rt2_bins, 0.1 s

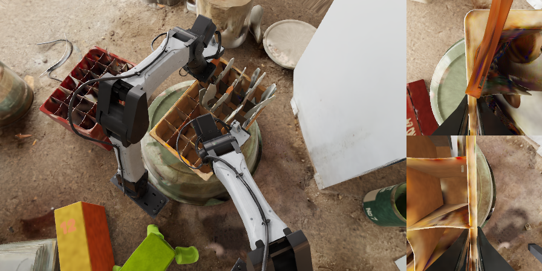R 255 75 342, 36 -2 -93, -4 -100 0, 10. L 436 305 377, 35 2 -93, -3 -100 -3, 9. Camera 37 -4 1055, 30 23 -93, 61 -79 0

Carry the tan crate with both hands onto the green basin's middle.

0 130 139 127 128 128 128 255 130 140 127 128 127 128 255
